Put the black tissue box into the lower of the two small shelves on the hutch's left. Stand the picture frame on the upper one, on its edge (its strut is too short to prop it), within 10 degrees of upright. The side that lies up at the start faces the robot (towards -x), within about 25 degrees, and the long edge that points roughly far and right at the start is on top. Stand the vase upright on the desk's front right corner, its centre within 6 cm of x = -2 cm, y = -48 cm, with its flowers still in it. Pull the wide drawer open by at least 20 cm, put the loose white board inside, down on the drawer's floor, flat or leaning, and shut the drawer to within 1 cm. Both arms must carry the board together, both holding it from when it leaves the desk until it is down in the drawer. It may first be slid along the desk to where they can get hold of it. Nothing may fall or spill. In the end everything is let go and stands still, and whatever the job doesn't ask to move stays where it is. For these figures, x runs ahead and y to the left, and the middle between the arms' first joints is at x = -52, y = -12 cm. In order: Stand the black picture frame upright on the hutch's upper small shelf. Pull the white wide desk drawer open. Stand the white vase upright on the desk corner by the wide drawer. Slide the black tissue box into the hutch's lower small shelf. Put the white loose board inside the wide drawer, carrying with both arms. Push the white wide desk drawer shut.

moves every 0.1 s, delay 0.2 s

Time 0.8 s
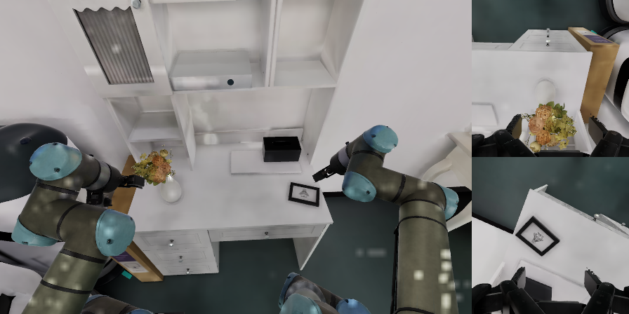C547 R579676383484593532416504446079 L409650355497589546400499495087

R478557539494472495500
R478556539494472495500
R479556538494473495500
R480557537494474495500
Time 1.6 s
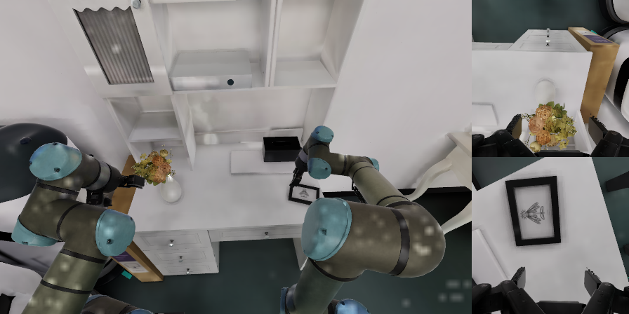C547 R563718410483598507467501406079 L409650355497589546400499495087

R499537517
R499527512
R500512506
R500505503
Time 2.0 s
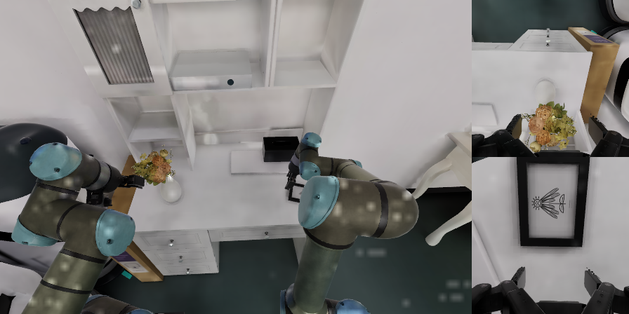C547 R562733417483598505472500404079 L409650355497589546400499495087

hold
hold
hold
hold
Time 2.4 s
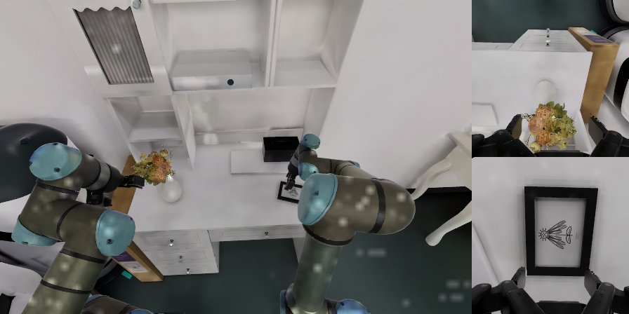C547 R562734417483598505472500404079 L409650355497589546400499495087

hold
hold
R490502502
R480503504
